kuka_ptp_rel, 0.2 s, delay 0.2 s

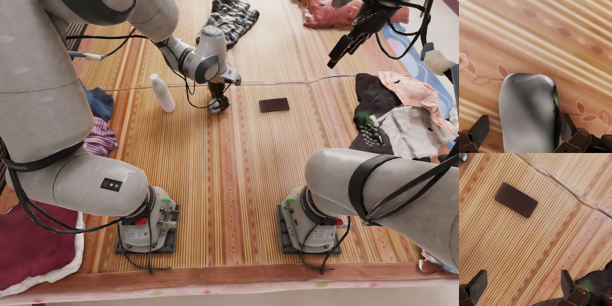R joints -12 -32 2 -146 3 121 -49, 399 -349 329, 11 2 -99, 60 -80 5, 89. L joints -12 30 -13 -126 16 155 22, 493 51 9, 0 0 -100, -86 -51 0, 89. Camera -96 -6 712, 41 0 -91, 0 -100 0

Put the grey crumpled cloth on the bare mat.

L: PTP_REL {A1 1.32, A2 -4.72, A3 -1.77, A4 -0.79, A5 -2.22, A6 -3.85, A7 1.65}
L: GRIP(89.2)
